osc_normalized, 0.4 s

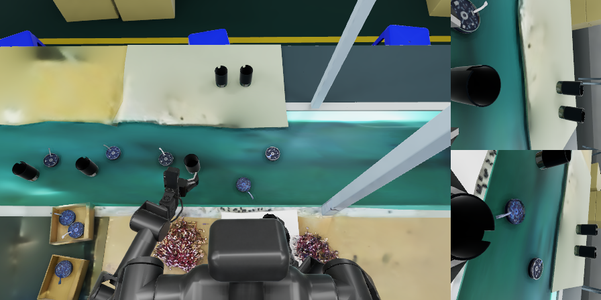R 245 -119 76, 83 25 -50, 29 -96 0, 61. L 450 223 102, 84 -17 -51, -20 -98 0, 100. Camera 45 30 1313, 38 2 -92, 1 -100 -2

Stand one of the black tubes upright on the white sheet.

[0.000, 0.000, -0.034, 0.000, 0.000, 0.000, 0.15, 0.029, -0.069, -0.003, 0.008, -0.028, -0.031, -0.88]
